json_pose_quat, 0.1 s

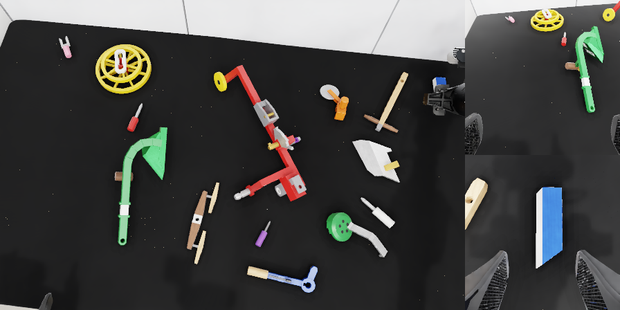R 545 -392 54, 49 -2 -87, 3 -100 3, 51. L 108 295 193, 87 -2 -50, -6 -100 -7, 100. Camera 103 -8 800, 36 3 -93, 9 -100 0
{"right": {"position": [0.545, -0.392, 0.054], "rotation": [0.013, 0.967, 0.019, 0.252], "gripper": 0.051}, "left": {"position": [0.108, 0.295, 0.193], "rotation": [0.015, -0.864, 0.044, -0.502], "gripper": 0.100}}

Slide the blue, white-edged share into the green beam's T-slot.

{"right": {"position": [0.548, -0.396, 0.056], "rotation": [0.016, 0.967, 0.020, 0.255]}}
